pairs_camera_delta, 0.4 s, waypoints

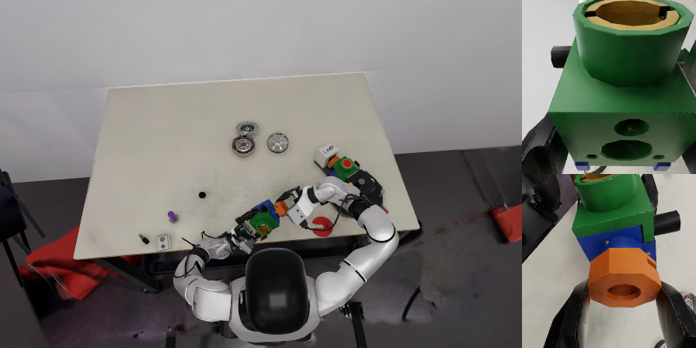R 72 102 964, -72 36 59, -55 -82 -18, 50. L 7 141 994, 79 -60 -12, 59 70 40, 63. Camera 1049, 0 -50 -87

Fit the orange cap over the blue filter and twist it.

R: position x=-2 y=+4 z=+3 rotation rx=+12.0 ry=-6.8 rz=-5.8 grip=-14 | L: grip=-14
